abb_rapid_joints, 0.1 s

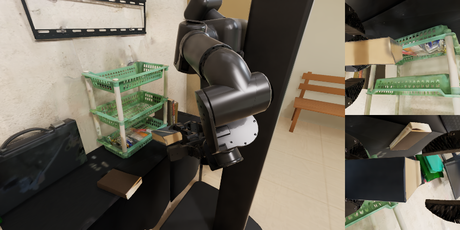R joints 19 -32 56 -98 70 -2 -30, 172 85 157, 60 79 -5, 32 -18 93, 45. L joints 76 44 -21 -125 93 -24 -31, 94 152 204, 84 -44 -33, 28 -17 95, 75. Camera -294 745 680, 51 -73 -45, -82 -57 0
T_ROB_R: MoveAbsJ [18.9,-32.1,55.9,-98.5,69.6,-1.7,-29.7], vmax, fine, tool0;
T_ROB_R: g_MoveTo 45.3;
T_ROB_L: MoveAbsJ [75.7,43.6,-21.3,-125.5,93.0,-23.8,-31.2], vmax, fine, tool0;
T_ROB_L: g_MoveTo 74.6;

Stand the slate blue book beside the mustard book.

T_ROB_R: MoveAbsJ [21.2,-34.6,54.5,-99.8,64.7,-3.2,-31.8], vmax, fine, tool0;
T_ROB_R: g_MoveTo 0.0;
T_ROB_L: MoveAbsJ [81.7,41.5,-19.1,-122.0,88.4,-31.9,-34.8], vmax, fine, tool0;
T_ROB_L: g_MoveTo 105.2;
